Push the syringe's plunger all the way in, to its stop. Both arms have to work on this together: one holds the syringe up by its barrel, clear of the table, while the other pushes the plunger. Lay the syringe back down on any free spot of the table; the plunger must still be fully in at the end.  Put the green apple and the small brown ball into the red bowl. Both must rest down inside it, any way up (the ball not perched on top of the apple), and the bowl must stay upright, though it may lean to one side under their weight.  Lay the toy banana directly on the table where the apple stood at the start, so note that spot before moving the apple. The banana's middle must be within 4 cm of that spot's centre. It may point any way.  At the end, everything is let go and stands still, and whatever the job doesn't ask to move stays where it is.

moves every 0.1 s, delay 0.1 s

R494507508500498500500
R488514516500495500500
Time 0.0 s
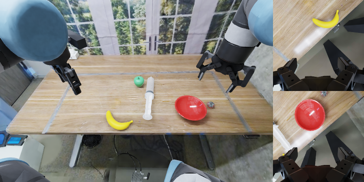C547 R565582331498600500574501433085 L442582330498600498573500431085

R476528531500491500500
R466541544500487500500
R456552555500484500500
R450560562499482500500
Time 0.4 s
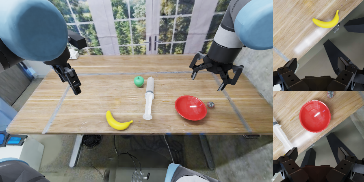C547 R561587337498600501579502438085 L442582330498600498573500431085

R446565567499481499500
R444568569499480499500
R443568570500480499500
R443568571500480499500
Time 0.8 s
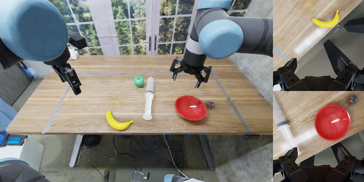C547 R549601354499600500587501451085 L442582330498600498573500431085

R442566572500479499500
R441565573500479499500
R442559572500480499500
R443554571500481500500
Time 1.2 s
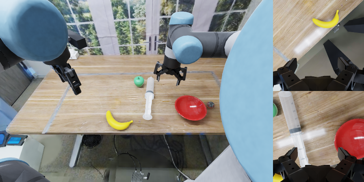C547 R536617372499600500594501467085 L442582330498600498573500431085

R450543562500483500500
R457534553499486500500
R467525541499489500500
R474518531499492500500
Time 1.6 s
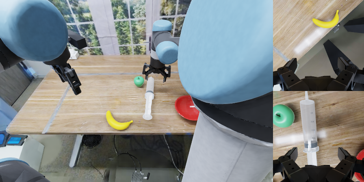C547 R524627387500600500598500480085 L442582330498600498573500431085

R483512520500495500500
R490508511500497500500
R494505505
R497504502
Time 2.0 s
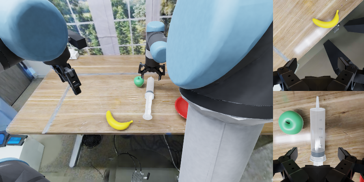C547 R519630394500600500599500485085 L442582330498600498573500431085

R498503500
R499502500
R499502499
R499502499
R499502499
R499502499
R499502499
R500502499
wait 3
R501513500499500500489
R502525500499500500489
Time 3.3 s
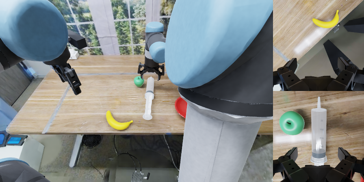C547 R519631394500600500599500486085 L442582330498600498573500431085

R502541500500500500489
R502553500
R502553500
R502550499
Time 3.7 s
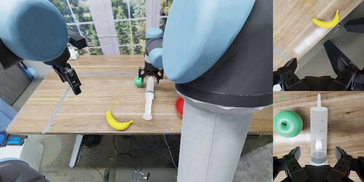C547 R519639394500600500599500486074 L442582330498600498573500431085

R502540499
R502531499
R502521499
R502513499
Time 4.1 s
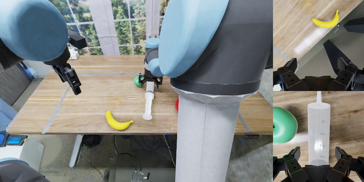C547 R519649394500600500599500486074 L442582330498600498573500431085

R502507499
R501504499
R501502499
R501502499
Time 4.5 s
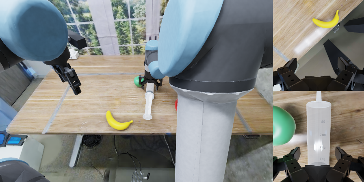C547 R519651394500600500599500486074 L442582330498600498573500431085

hold
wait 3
R501500499499500500460 L509506503505500496460
R501499500499500500460 L519512506509499492460
R501499500499500500460 L536522511518499485460
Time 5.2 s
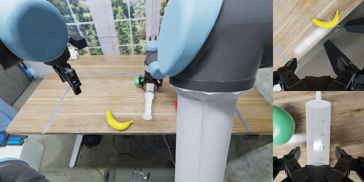C547 R519652394500600500599500486074 L443582331499600499573500431085

L551531515524498479490
R500498501500500500460 L564538520531498473460
R499498501500500500460 L573543524536498469460
R499498501500500500460 L574542527536498468460
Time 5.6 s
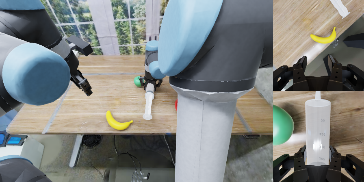C547 R519652394500600499599500486044 L453589334515597517574501433045

R499498501501500500460 L571539529536498468460
R499487501 L559531528531498472464
R499476501 L548524527526499476478
R499462501499503500490 L535517522518499483491
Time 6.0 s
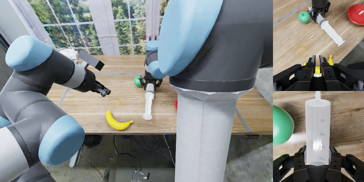C547 R519652394500600499599500486044 L470599342537582544575501434007

R499449501498506501490 L525512518511500490495
R499446501494515503490 L515508512506500495500
R499447501491522504490 L509505508503500498500
R499449500489529505490 L505504504
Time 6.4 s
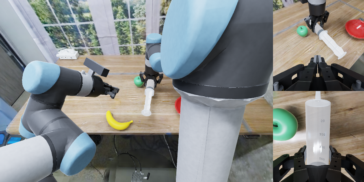C547 R519642394499600497598500481044 L477602346546571553576500435001

R498452500487533506490 L502502502
R498454500487534506490 L501502501
R498456500487534506490
R497461500488530505490
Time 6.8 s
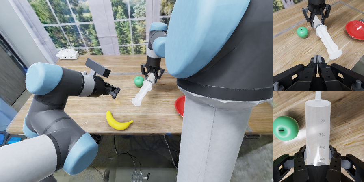C547 R519632393492599487590501456044 L478603347546571554576501435001

R497466500490526505490
R497475500493518503490
R498482501496511502490
R499488501498506501490
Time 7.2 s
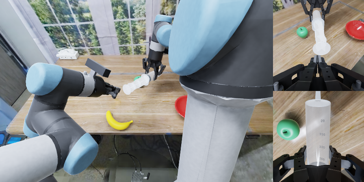C547 R518625393485597480578500438044 L478603347546571554576501435001

R499491501
R499493501
R499494501
R499495501
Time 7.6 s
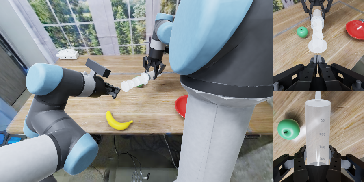C547 R518624393483596479576499435044 L478603347546571554576501435001

R500495501
R500496501
R500497501
R500498501
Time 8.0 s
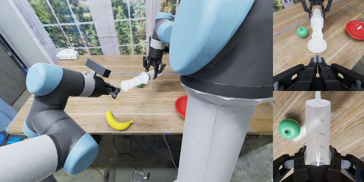C547 R518623393483596479576499435044 L478603347546571554576501435001

R500498501
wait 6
L506503508
L513506516
L519509524
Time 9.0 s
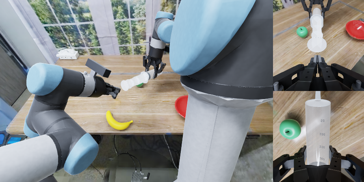C547 R518622393483597480576500435044 L479603348546571554576501435001

L524511530
L527512533
L529513534
L529514535
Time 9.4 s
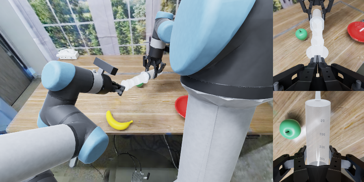C547 R518622393483597480576500435044 L484606354546571553576501435001

L530514535
L530515536
L530515536
L530515536
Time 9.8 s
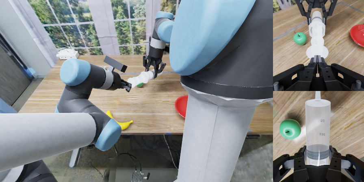C547 R518622393483597480576500435044 L491609362546571554576501435001

L530515535
L527514532
L524512528
L519510522
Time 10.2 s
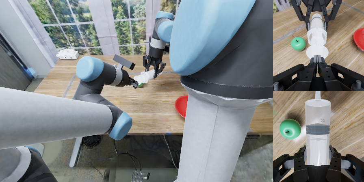C547 R518622393483597480576500435044 L498613370546571554576501435001

L515507518
L512505514
L509504511
L508503509
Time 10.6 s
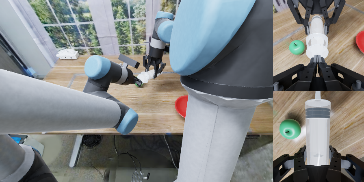C547 R518622393483597480576500435044 L502615374546571554576501435001

L507503508
L507503507
L506502507
L505502506
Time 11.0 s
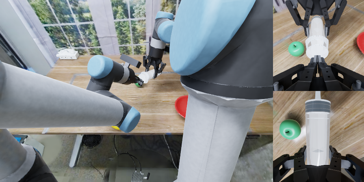C547 R518622394483597480576500435044 L503616376546571553576501435001

R498500498 L504500505
R497500497 L503500504
R497500497 L503499504
R496500496 L503498503
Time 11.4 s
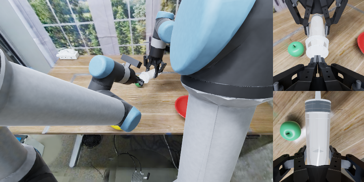C547 R519622394484597481575500434044 L504617376546571553576501435001

R496500496 L503498503
R496501496 L502498503
R496501496 L502498503
R496500496 L502498503
R496500496 L502498503
R496500496 L502498503
R496500496 L502498503
R496501496 L502498503
R496501496 L495492494500504501540
R496500496 L488487485500507504540
R506506498500499500490 L477487472499520511540
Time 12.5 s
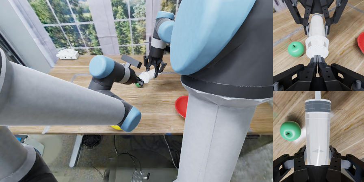C547 R519622394484597481575500434044 L503617376546572553575501434001

R518511501502500499490 L468490461498531518540
R536520506504500497490 L461500453497541524540
R552527510506500495490 L458509449496547528539
R563535513508500494490 L457519448495550530526
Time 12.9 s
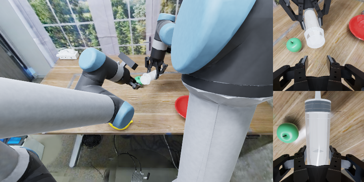C547 R523625394484597482576500435044 L497615368546578542558509419040

R570541514509500493490 L457526449495551530525
R567548514508500493490 L457529449495552531515
R562554512508500493490 L457530450495552531500
R547553509505500495490 L456528449495552531500
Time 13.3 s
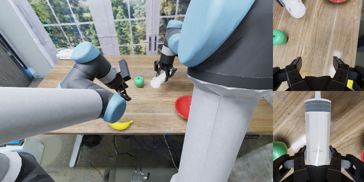C547 R538634397489599488576500435044 L487621356537591520516516402066

R533550506503500496490 L455526449495552531500
R521542503 L458521452496549528500
R512534502 L460518455496545526500
R507526501 L467514463497537522500
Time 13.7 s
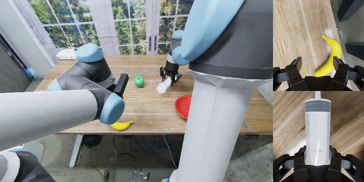C547 R547645399493599492576500435044 L476627344517598505470510405066

R504521500 L473510471497530518500
R502515500 L482506480498520512500
R502510500 L489504488499512507500
R501506500 L494502494499506504500
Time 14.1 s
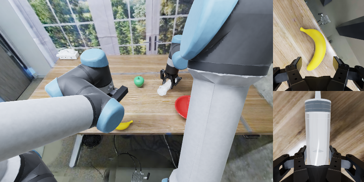C547 R548650399493599492576500435044 L469630336502600501445502416066

R501504500 L497501497500503502500
R501503500 L499501498
R501503500 L499500499
R501503500
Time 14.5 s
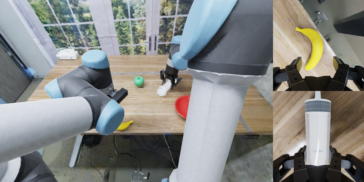C547 R548651399493599492576500435044 L468630335500600500442500418066

R501503500
R501502500
hold
hold
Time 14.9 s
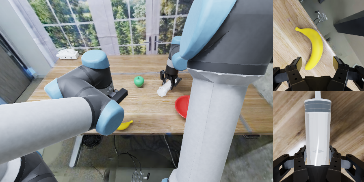C547 R548652399494599492576500435044 L468630335500600500442500419066

hold
hold
hold
R500499500500500501540
R500499500500500501540
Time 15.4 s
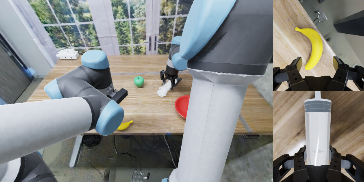C547 R548652399494599492576499435044 L468630335500600500442500419066

R500499500500500501540
R500498500500500500540
R499498500500500500535
R499498500500500500519
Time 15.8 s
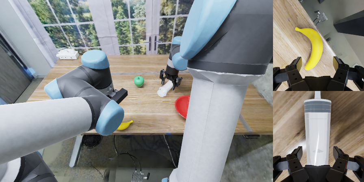C547 R548652399493599492576500435073 L468630335500600500442500419066

R499486500
R499473501
R493451502501500499500
R487431504502500499500
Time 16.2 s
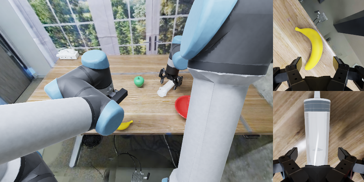C547 R548650399493599491576499435085 L468630335500600500442500419066

R464428509504500498500
R443431514505500497500
R422447518505500497500
R407463521505500496500
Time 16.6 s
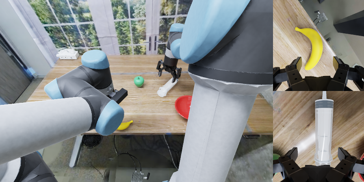C547 R542635400494600493576499435085 L468630335500600500442500419066

R401478521505500496500
R400489521505500496500
R412497518504500497500
R425502515504500497500
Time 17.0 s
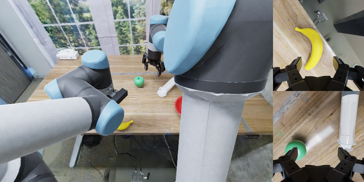C547 R519628406498600497576500434085 L468630335500600500442500419066

R443504511503499498500
R457504509
R472503506
R482501504
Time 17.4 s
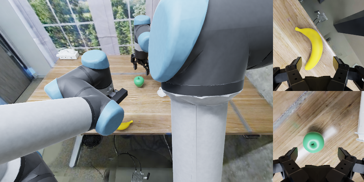C547 R505629409500600499576500435085 L468630335500600500442500419066

R490500502
R494500501
R496499501
R497499501
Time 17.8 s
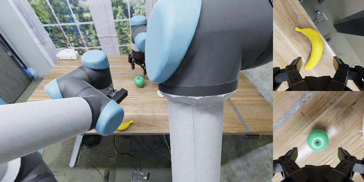C547 R502630410500600499576500435085 L468630335500600500442500419066

R498499501
R498499501
R498499500
R498500500
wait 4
R499512500
R500524500
R501541499
R501555498
R501556498
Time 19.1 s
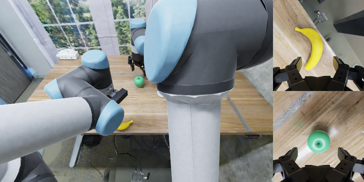C547 R501634410500600500576500435085 L468630335500600500442500419066

R501552498
R501542498
R501533499
R501522499
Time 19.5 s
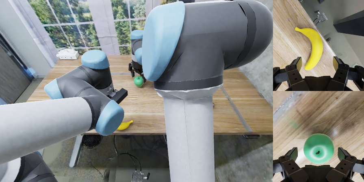C547 R501647410500600500576500435085 L468630335500600500442500419066

R501514499
R501508499
R501504499
R501502499
